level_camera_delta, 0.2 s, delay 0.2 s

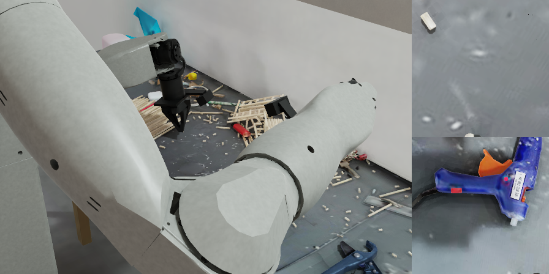R 148 544 838, -40 82 41, 71 0 71, 46. L -67 661 1211, 16 98 -7, -42 0 -91, 4. Camera 703, 0 49 87, 100 0 0

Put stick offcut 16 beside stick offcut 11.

R498503499500500500501 L474489463501511500496
